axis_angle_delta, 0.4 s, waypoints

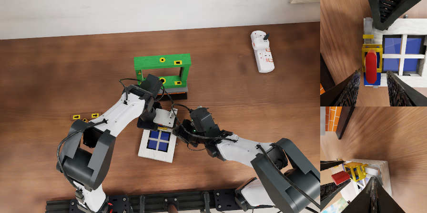R 258 -36 34, 35 58 -74, -36 -65 -68, 0. L 290 43 52, -5 -22 -97, -96 27 -1, 44. Camera 27 34 909, 36 -2 -93, -6 -100 -1

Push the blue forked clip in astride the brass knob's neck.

right position: -0.6 -0.2 -1.0; rotation: -0.66 0.73 0.18 2.2
left position: 0.7 1.5 1.6; rotation: 0.88 -0.38 0.28 3.0; gripper: 4.4
